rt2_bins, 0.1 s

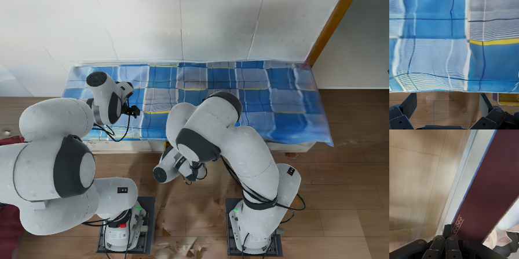R 304 -6 48, 52 -33 -78, 84 32 43, 0. L 412 299 298, 18 0 -98, 0 -100 0, 89. Camera -163 -43 1238, 48 1 -88, 2 -100 -1

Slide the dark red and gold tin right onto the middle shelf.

0 138 128 127 128 117 129 255 128 128 128 128 128 128 1
